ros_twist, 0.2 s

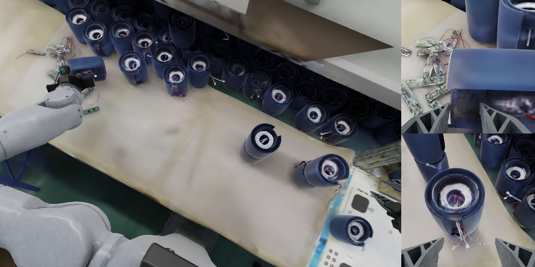R 390 -355 306, 26 56 -79, 91 -42 0, 40. L 341 601 116, 51 57 -64, 65 -75 -14, 23. Camera 153 19 1008, 22 11 -97, 45 -89 0

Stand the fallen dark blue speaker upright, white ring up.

right_twist: {linear: {x: 0.000, y: 0.000, z: 0.000}, angular: {x: 0.00, y: 0.00, z: 0.00}}
right_gripper: {position: 0.040}
left_twist: {linear: {x: -0.029, y: -0.077, z: 0.029}, angular: {x: 0.85, y: 0.07, z: -0.57}}
left_gripper: {position: 0.000}
